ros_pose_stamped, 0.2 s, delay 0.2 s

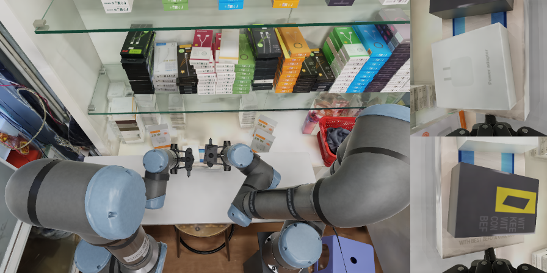R 394 -115 179, 47 9 -88, 88 -4 47, 0. L 390 86 176, 47 -14 -87, -87 4 -48, 0. Camera -114 -28 1127, 54 -1 -84, -3 -100 -1
right_pose: {position: {x: 0.3942, y: -0.1149, z: 0.1793}, orientation: {x: 0.690, y: 0.680, z: 0.206, w: 0.136}}
right_gripper: {position: 0.0000}
left_pose: {position: {x: 0.3903, y: 0.0857, z: 0.1761}, orientation: {x: -0.658, y: 0.709, z: -0.220, w: 0.131}}
left_gripper: {position: 0.0000}

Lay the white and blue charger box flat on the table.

right_pose: {position: {x: 0.3747, y: -0.1103, z: 0.1751}, orientation: {x: 0.689, y: 0.681, z: 0.208, w: 0.133}}
left_pose: {position: {x: 0.3706, y: 0.0865, z: 0.1713}, orientation: {x: -0.656, y: 0.710, z: -0.222, w: 0.129}}
